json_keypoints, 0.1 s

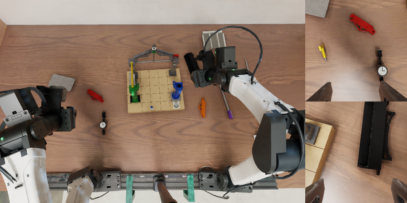R 430 -176 80, 48 25 -84, 35 -93 -8, 70. L 225 314 201, 48 0 -88, 0 -100 0, 50. Camera 62 32 784, 33 -1 -94, 0 -100 0
{"right": {"points": [372.0, -205.9, 180.8, 413.9, -134.2, 83.3, 445.4, -218.0, 76.5]}, "left": {"points": [167.3, 314.3, 306.5, 225.2, 279.2, 201.4, 225.0, 349.3, 201.3]}}

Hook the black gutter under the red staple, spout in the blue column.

{"right": {"points": [385.2, -212.5, 173.0, 435.7, -141.6, 78.9, 463.6, -227.0, 72.7]}, "left": {"points": [167.4, 314.1, 306.6, 225.3, 279.2, 201.4, 225.0, 349.3, 201.3]}}
